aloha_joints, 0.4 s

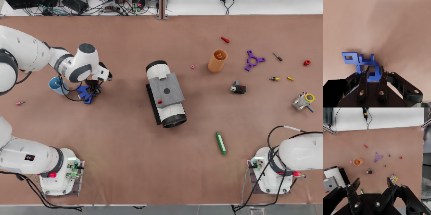R joints 2 -2 -4 -87 -1 87 3, 546 -538 513, 1 -2 -100, -4 -100 2, 85. L joints -12 18 -8 -141 21 145 15, 393 413 18, -14 22 -97, -80 -61 -2, 36. Camera -87 14 1038, 35 0 -94, -1 -100 0
[-0.208, 0.309, -0.142, -2.464, 0.366, 2.535, 0.258, 0.42, 0.042, -0.042, -0.062, -1.523, -0.011, 1.515, 0.045, 1.00]

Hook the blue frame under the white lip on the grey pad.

[-0.203, 0.302, -0.148, -2.467, 0.350, 2.534, 0.269, 0.38, 0.043, -0.035, -0.062, -1.514, -0.002, 1.504, 0.047, 1.00]
